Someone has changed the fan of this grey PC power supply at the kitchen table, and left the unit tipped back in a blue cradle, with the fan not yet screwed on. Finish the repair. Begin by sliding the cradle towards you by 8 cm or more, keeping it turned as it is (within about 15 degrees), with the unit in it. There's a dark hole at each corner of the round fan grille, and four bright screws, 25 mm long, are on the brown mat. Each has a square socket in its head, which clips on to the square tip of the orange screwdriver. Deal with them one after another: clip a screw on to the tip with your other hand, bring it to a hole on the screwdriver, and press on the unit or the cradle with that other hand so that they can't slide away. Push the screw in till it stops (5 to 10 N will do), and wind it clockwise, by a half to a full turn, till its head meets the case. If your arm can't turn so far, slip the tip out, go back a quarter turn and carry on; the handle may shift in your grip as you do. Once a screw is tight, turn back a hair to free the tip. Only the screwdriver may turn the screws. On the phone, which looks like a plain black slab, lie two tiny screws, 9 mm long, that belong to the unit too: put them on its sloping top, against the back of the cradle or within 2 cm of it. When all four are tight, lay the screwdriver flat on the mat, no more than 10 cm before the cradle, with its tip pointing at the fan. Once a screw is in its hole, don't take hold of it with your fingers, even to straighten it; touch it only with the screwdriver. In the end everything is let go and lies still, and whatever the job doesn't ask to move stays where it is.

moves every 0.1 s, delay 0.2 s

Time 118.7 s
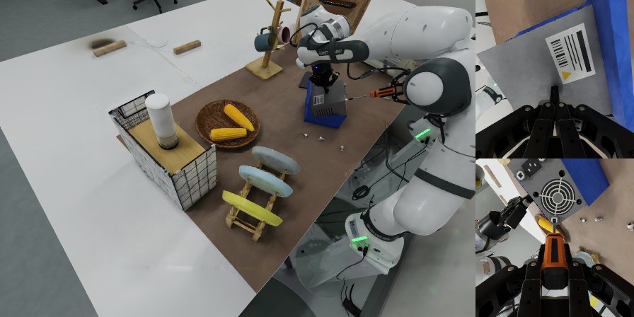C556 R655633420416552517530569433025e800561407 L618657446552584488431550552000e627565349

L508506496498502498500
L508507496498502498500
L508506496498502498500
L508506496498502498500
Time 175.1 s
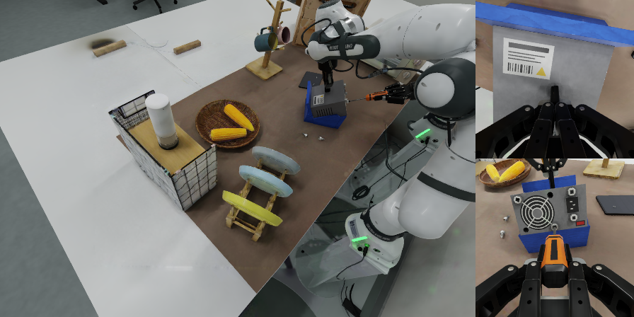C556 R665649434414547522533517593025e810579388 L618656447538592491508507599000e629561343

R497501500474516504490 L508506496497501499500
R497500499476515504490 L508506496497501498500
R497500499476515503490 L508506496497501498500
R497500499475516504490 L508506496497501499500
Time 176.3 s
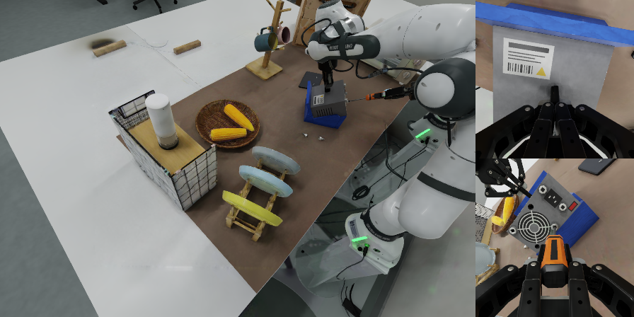C556 R665649434416549524554566553025e807576390 L618656447538592491508507599000e629561343

R497501499496502499490 L508506496497501499500
R498501499497502499490 L508506496497501499500
R498501499497501499490 L508506496497501499500
R498501499497501499490 L508506496497501499500
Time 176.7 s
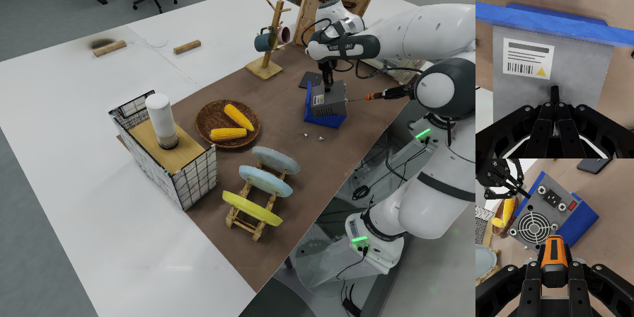C556 R665649434416549524554567551025e807576390 L618656447538592491508507599000e629561343

R498501499497501499490 L508506496497501499500
R498501499497501499490 L508506496497501499500
R498501499497501499490 L508506496497501499500
R498501499 L508506496497501499500
R498501499492505501490 L508506496497501499500
R499500499487510503490 L508506496497501499500
R499500499483512504490 L508506496497501499500
R498500499480514504490 L508506496497501499500
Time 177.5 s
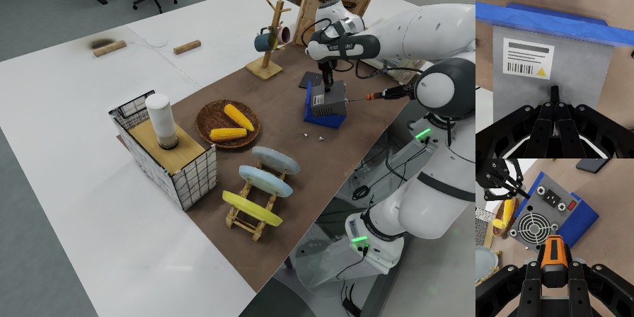C556 R665649435416549525555570546025e807576390 L618656447538592491508507599000e629561343

R498500499485511503490 L508506496497501499500
R498500499490507501490e495496502 L508506496497501499500
R498500500493505500490 L508506496497501499500
R499500500496503500490 L508506496497501499500
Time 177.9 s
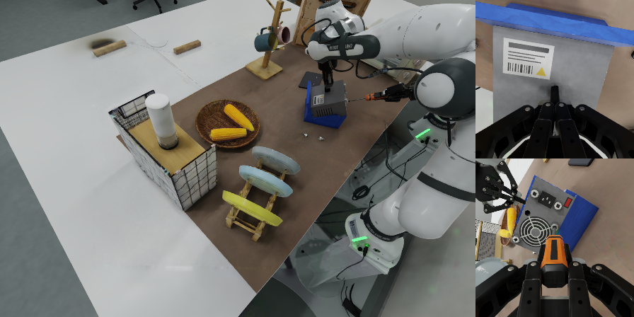C556 R665649434417549526555577531025e806575390 L618656447538592491508507599000e629561343

R499500500497502500490 L508506496497501499500
L508506496497501499500
L508506496497501499500
L508506496497501499500
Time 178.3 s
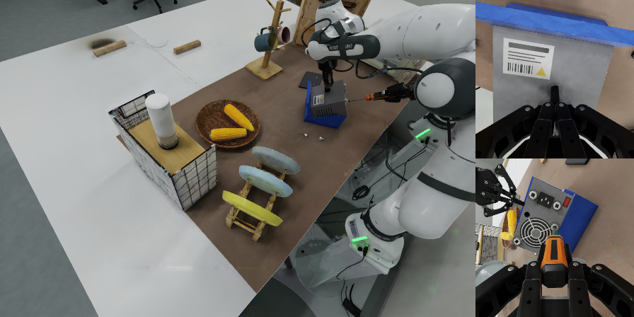C556 R665649434417550526556578528025e806575390 L618656447538592491508507599000e629561343

L508506496497501499500
L508506496497501499500
L508506496497501499500
L508506496497501499500
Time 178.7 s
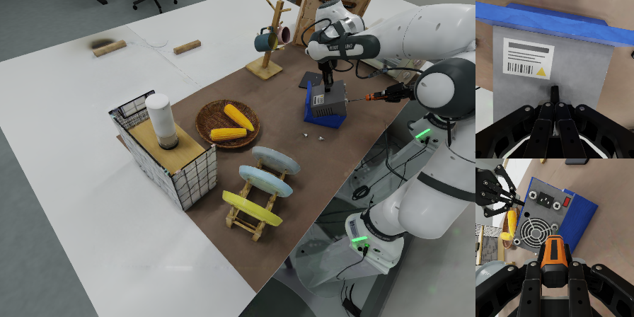C556 R665649434417550526556578528025e806575390 L618656447538592491508507599000e629561343

L508506496497501499500
L508506496497501499500
R499501500 L508506496497501499500
R498501500486508502490 L508506496497501499500
R498501500473516505490 L508506496497501499500
R498500500462522508490e490483514 L508506496497501499500
R498500499456525509490e488479518 L508506496497501499500
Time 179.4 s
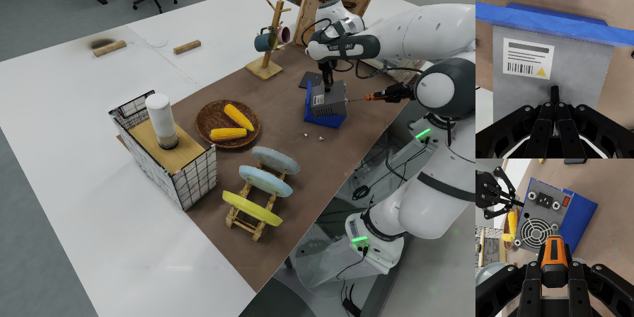C556 R665649434417550526555582518025e805574390 L618656447538592491508507599000e629561343

R497500499453527509490 L508506496497501499500
R497500499452527510490 L508506496497501499500
R497499499452527510490e490479521 L508506496497501499500
R497499499452527510490 L508506496497501499500
